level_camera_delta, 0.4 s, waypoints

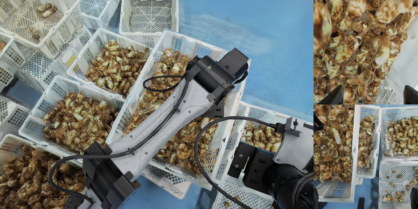R 220 432 42, 16 88 44, 94 0 -34, 98. L 131 561 196, 14 99 10, 99 -13 -6, 62. Camera 1119, 1 93 36, 100 -1 0

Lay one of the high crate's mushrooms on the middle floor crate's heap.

L528524506498494504491
